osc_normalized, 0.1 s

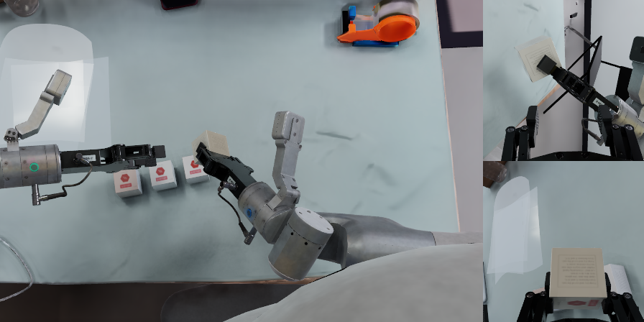R 388 42 152, 75 33 -57, -18 -72 -67, 39. L 384 141 219, -1 -93 -38, -11 -37 92, 54. Camera 137 48 985, 27 -6 -96, -21 -98 0

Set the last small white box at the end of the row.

[0.009, -0.015, -0.016, 0.046, 0.077, -0.063, 1.00, 0.001, 0.007, 0.004, 0.000, 0.000, 0.000, -0.56]
